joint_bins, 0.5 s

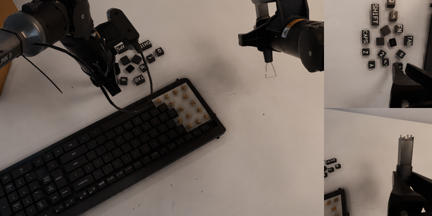R joints 17 106 -70 1 11 1, 487 -157 104, 68 17 -72, 24 -97 0, 24. L joints -22 117 -85 -8 51 43, 409 137 31, 12 -16 -98, -83 -56 -1, 19. Camera 21 -1 674, 45 4 -89, 6 -100 -2

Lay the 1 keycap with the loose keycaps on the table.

156 131 110 115 176 144 0 131 118 123 125 142 131 53
